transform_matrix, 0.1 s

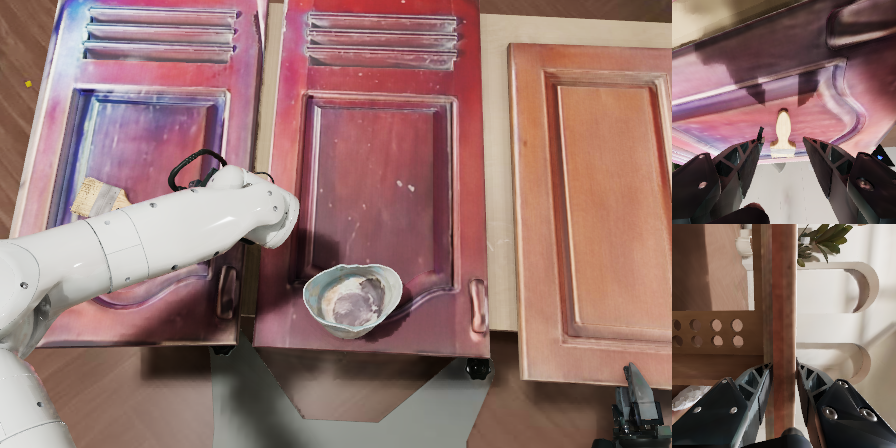R 285 -424 22, 99 15 -5, 5 0 100, 21. L 435 307 86, 11 59 -80, -98 18 0, 46. Camera 176 27 1001, 29 3 -96, 11 -99 0
right matrix: -0.152 0.051 0.987 0.285 0.988 0.002 0.152 -0.424 0.005 0.999 -0.050 0.022; gripper: 0.021
left matrix: -0.141 -0.984 0.106 0.435 -0.788 0.177 0.590 0.307 -0.599 -0.001 -0.801 0.086; gripper: 0.046

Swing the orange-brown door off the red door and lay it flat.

right matrix: -0.145 0.009 0.989 0.289 0.989 -0.004 0.145 -0.425 0.005 1.000 -0.008 0.011; gripper: 0.000
left matrix: -0.143 -0.984 0.107 0.435 -0.788 0.179 0.589 0.307 -0.599 0.000 -0.801 0.086; gripper: 0.048
